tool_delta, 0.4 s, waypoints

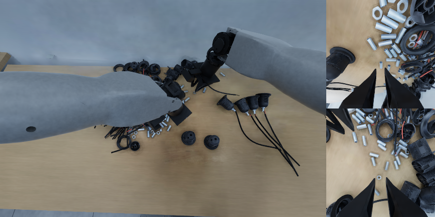R 132 530 344, -30 94 -15, -44 0 90, 26. L 53 537 223, 21 97 15, -61 1 79, 20. Base. Head 0 62. Camera 573, -1 91 42, 100 1 0

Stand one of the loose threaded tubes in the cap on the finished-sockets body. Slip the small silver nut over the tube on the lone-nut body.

R496494512503500493501 L498503506499500500501 B500500500 E500500
